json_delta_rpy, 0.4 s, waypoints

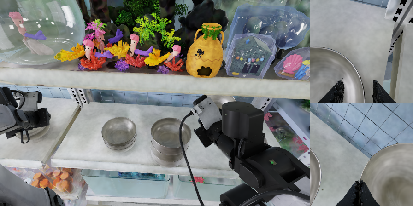R 247 -179 180, 90 11 -42, 32 -82 47, 4. L 354 408 81, 73 13 -67, 17 -99 0, 34. Camera -83 -4 555, 73 -5 -68, -5 -100 2

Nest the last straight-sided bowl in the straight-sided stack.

{"right": {"position": {"x": 4.2, "y": 46.8, "z": 24.2}, "rotation": {"roll": -3.5, "pitch": -4.2, "yaw": 3.6}, "grip": 0.00}, "left": {"position": {"x": -3.0, "y": -1.1, "z": -5.0}, "rotation": {"roll": -0.3, "pitch": 1.0, "yaw": 0.3}}}
